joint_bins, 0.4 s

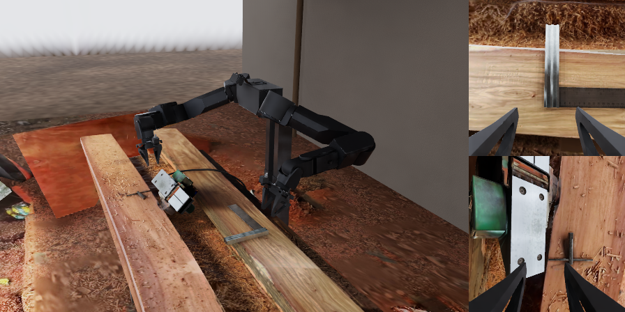R joints -68 17 66 -66 -73 57 81, 599 -17 237, -7 34 -94, 98 19 0, 42. L joints -61 -39 48 123 59 -2 -51, 274 481 186, 56 6 -83, 11 -99 0, 63. Torso joints 17. Base. Camera 882 1726 898, -33 -88 -34, -93 36 0

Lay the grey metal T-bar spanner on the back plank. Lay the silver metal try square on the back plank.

128 128 128 128 128 128 128 108 128 128 128 128 128 128 128 159 128 144 127 128
